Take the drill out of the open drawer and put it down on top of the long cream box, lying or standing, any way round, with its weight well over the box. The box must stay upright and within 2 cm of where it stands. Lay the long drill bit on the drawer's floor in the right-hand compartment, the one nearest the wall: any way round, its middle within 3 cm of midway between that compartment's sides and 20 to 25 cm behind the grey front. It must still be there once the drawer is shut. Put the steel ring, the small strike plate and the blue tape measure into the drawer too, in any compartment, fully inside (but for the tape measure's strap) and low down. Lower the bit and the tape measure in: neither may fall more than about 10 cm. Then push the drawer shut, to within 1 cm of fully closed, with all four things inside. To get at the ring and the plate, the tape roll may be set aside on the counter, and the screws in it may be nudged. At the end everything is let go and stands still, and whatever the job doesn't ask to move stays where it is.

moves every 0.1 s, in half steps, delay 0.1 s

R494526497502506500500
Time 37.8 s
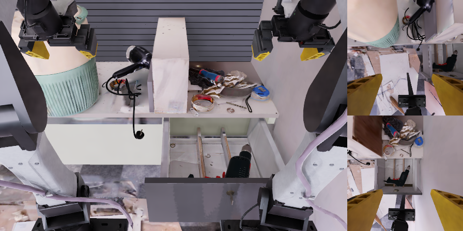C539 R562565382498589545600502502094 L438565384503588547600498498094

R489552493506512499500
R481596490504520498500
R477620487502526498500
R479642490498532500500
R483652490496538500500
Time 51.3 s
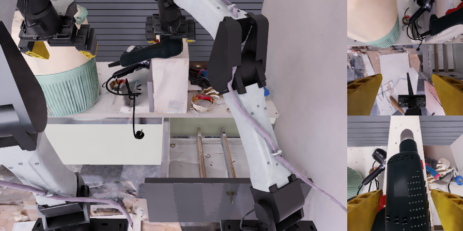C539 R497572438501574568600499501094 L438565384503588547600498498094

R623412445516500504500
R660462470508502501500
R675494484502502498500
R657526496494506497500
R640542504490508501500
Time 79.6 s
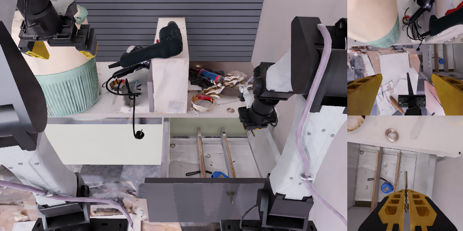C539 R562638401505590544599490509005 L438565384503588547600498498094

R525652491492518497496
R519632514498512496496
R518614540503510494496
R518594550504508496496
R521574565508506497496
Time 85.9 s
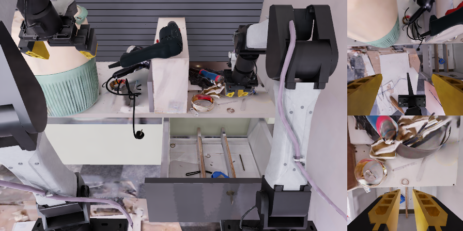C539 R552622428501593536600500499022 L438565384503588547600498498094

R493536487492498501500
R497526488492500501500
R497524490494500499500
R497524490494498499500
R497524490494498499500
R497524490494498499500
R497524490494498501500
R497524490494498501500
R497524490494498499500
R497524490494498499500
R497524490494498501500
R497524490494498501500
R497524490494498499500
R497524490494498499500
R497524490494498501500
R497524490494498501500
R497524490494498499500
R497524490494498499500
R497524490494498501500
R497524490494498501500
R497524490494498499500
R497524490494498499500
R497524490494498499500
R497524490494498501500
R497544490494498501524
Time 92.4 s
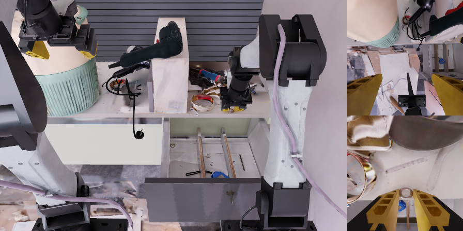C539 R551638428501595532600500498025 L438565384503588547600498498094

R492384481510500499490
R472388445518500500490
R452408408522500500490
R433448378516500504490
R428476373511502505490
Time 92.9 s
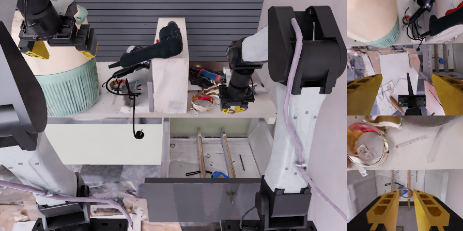C539 R546628411500596529600500501025 L438565384503588547600498498094

R413522402502504514490
R397560428493506523490
R390586455489506529490
R385600465482506532490
R389608465480506534490
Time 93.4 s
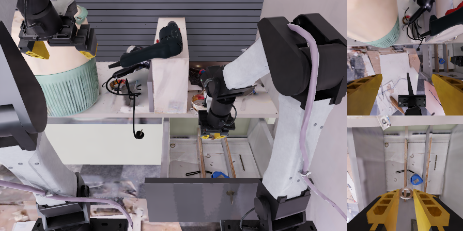C539 R525644392491597524600509503025 L438565384503588547600498498094

R393608468482506532490
R420610461485506526490
R444612457490506521490
R467598468494506515490
R476584479497504512490
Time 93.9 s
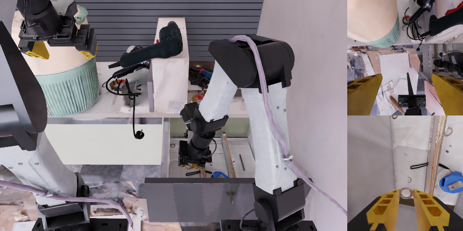C539 R511668385479596517598521501025 L438565384503588547600498498094

R479566486499504508490
R481556486502502504490
R484540484500502500490
R487528487
R488508501
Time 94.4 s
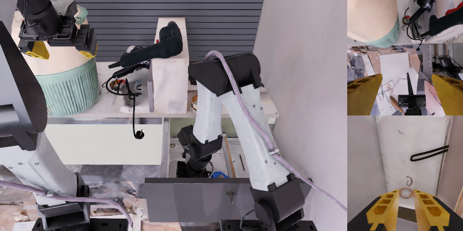C539 R509684378478596514597523500025 L438565384503588547600498498094

R491498511
R492492515506502501490
R492490517506502501490
R492490517506502503490
R492490517506502503490
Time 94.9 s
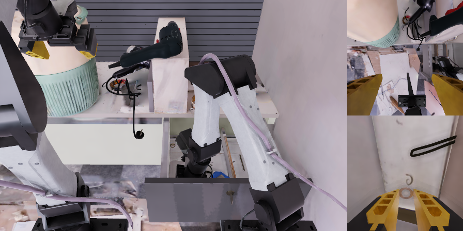C539 R509685377478597514598522499025 L438565384503588547600498498094

R492490517506502503490
R492490517506502503490
R492490517506500503490
R492490517506500503490
R492490517506500503490
R492490515506502503490
R492490515506502503490
R492490515506502503490
R492492515
R492492515
R493492511
R493492511
R493492511
R493492511
R493492511
R495492511
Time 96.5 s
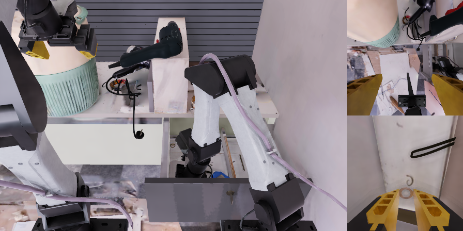C539 R508685378478596515597523498025 L438565384503588547600498498094

R495492511
R495492509
R495492511
R495492509504500502514
R495492509504500502510
R495494509502500500508
R497494508
R497494508
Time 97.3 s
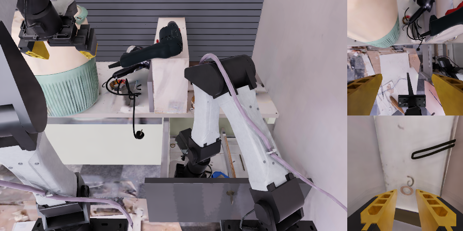C539 R508685378478596516597523498035 L438565384503588547600498498094

R495494507
R495454511504498502500
R496412516
R510366521510500503500
R523342529516500502500
R556346518517500494500
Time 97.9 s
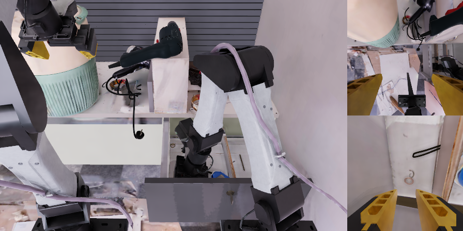C539 R509672378479597515598522498035 L438565384503588547600498498094

R583356515517500488500
R590356536522498486500
R584352558524496485500
R568366594522494482500
R551374622522494480500
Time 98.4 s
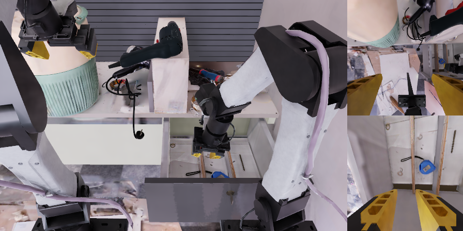C539 R525640383488597522599513496035 L438565384503588547600498498094

R545382632520494480500
R548390628517496478500
R551408635512496479500
R550420645512496483500
R544446648507496491500
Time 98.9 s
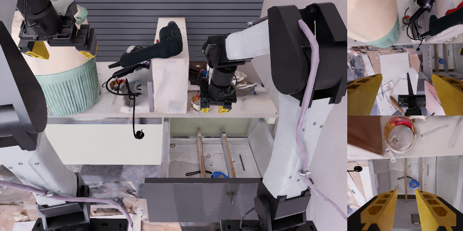C539 R531619408497595531600504498035 L438565384503588547600498498094

R538466643504494496500
R528494624502494500500
R520512605500494502500
R507538563498494500500
R500558532
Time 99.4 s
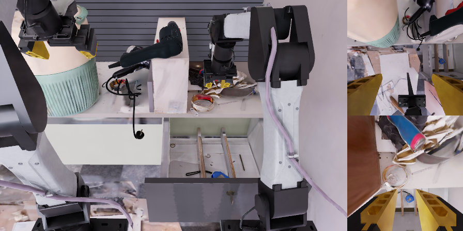C539 R536616434500594534600500498035 L438565384503588547600498498094

R498554514498496500500
R500550502494496497500
R502540496492498499500
R505528494494498499500
R505518494
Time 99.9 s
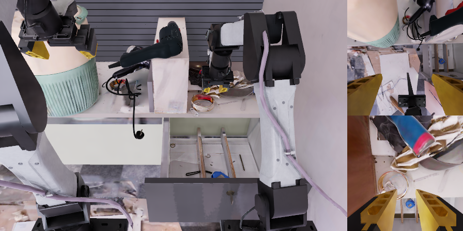C539 R536623438500594534600500498035 L438565384503588547600498498094

R504516496
R504514496
R504514496
R504514496
R504514496
R504514496
R504514496
R504514496
R504514496
R504514496
R504514496
R504514496
R502510496
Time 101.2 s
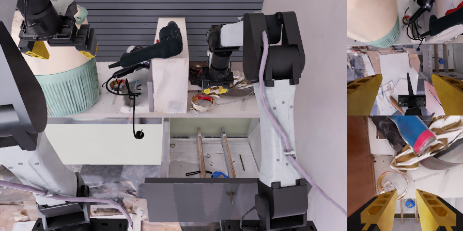C539 R536624437500594534600500498035 L438565384503588547600498498094

R500506498
hold
hold
hold
R508520503498498500489
R513538506498498502489
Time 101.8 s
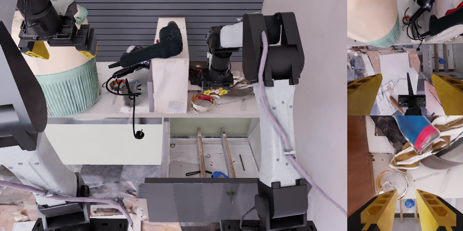C539 R536625437501594533600500499032 L438565384503588547600498498094

R512552503498498502495
R512554497
R504540496
R498528498498502500500
R498514500
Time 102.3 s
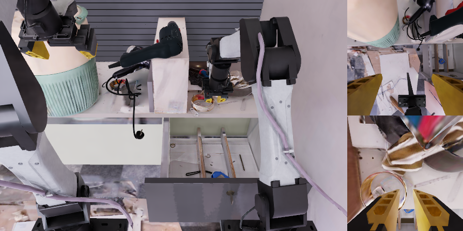C539 R537635438501595533600499500025 L438565384503588547600498498094

R498506500
hold
hold
hold
R500500500500502502476
R500500500500502502476
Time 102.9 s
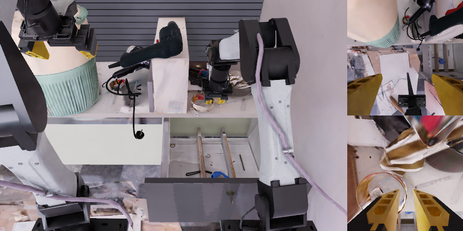C539 R537636438501595532600499500015 L438565384503588547600498498094

R500500500500500502494
hold
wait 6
R499452506504500500497
R498406514510500501497
R510374519512504501497
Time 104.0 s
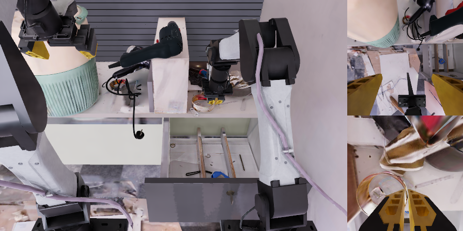C539 R537636437501595530600499500004 L438565384503588547600498498094

R519350528516508502497
R571376516518522502497
R620410504518536502497
R657442486514548500497
R666466476510552499497
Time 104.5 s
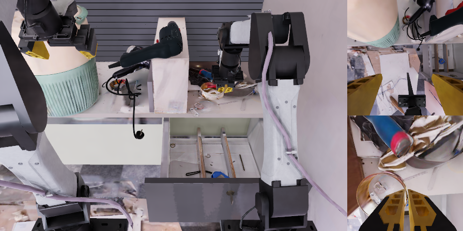C539 R548623437503595531599500489004 L438565384503588547600498498094

R650474475508548499497
R639472478508544497497
R604498488506532499497
R573528494506522501497
R536542498504512498497
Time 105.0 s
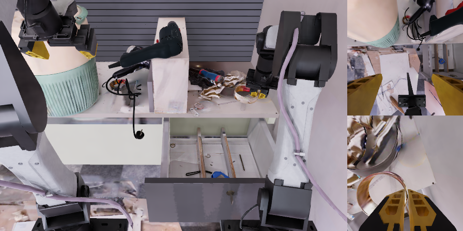C539 R576627433510595530592502461004 L438565384503588547600498498094

R513554495498506498497
R502548496496504496497
R500538496496504496497
R504518498497504494497
R506504499499504494497
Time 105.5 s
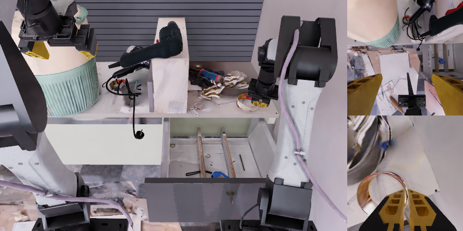C539 R579636433511595530591503458004 L438565384503588547600498498094

R506500501499504494497
R506500499499504494497
R504500500499502494497
R504500500
R504500500
R504500500
R504500500
R504500500
R504500500
R504500500
R504500500
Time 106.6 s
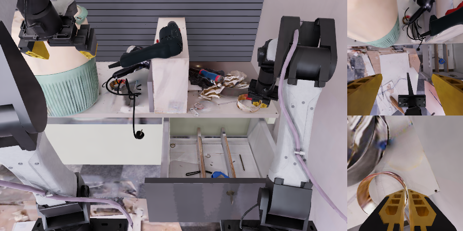C539 R579636433513595529590501457004 L438565384503588547600498498094

hold
hold
hold
R502500500500502500533
R502500500500502500533
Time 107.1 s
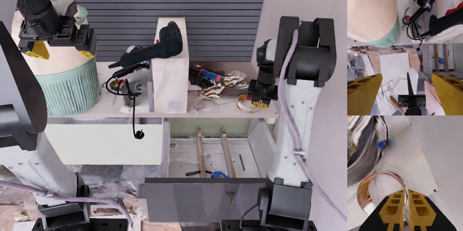C539 R579636433514595529590500457010 L438565384503588547600498498094

R500498502500500502520
R500494502
R498490504
R498488504
R499444510508500501500
R500398514512500499500
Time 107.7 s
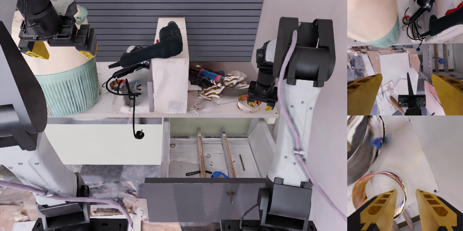C539 R580638432515595526590498457036 L438565384503588547600498498094

R488368517511502505500
R478346520515506510500
R434376511503528525500
R394416498492546537500
R366446493484562549500
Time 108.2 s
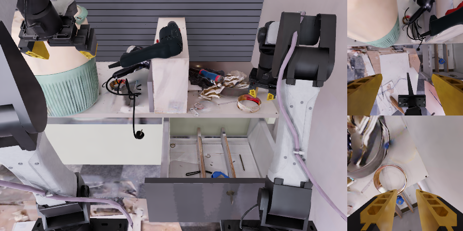C539 R573620429511598516585499447036 L438565384503588547600498498094

R358476488476570554500
R361484484471578557500
R363478484471580557500
R357468484471582559500
R353466481469582559500
